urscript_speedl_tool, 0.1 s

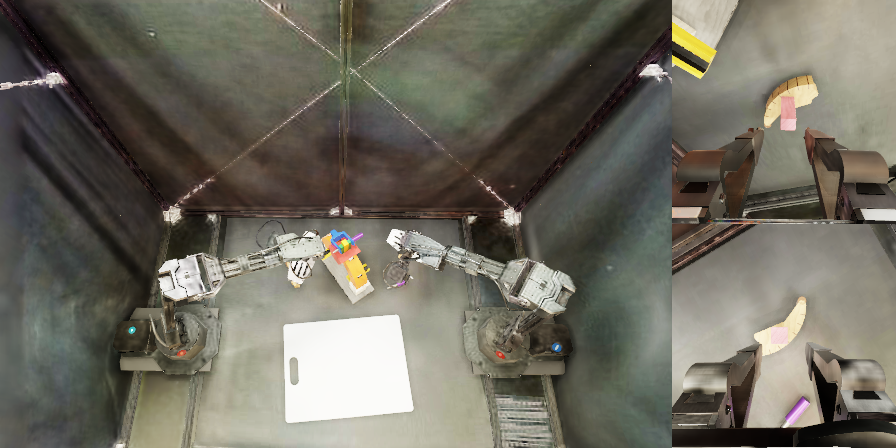R 242 1144 473, 19 94 28, 85 -1 -52, 35. L -117 1141 414, -32 94 11, -31 0 -95, 35. Camera 1247, 0 90 44, 100 0 0

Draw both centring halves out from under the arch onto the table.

speedl(in_tool([0.003, -0.001, -0.003, 0.00, 0.00, 0.00]), a=5) # right
rq_move(94) # right
speedl(in_tool([0.002, 0.005, 0.000, 0.00, 0.00, 0.00]), a=5) # left
rq_move(94) # left
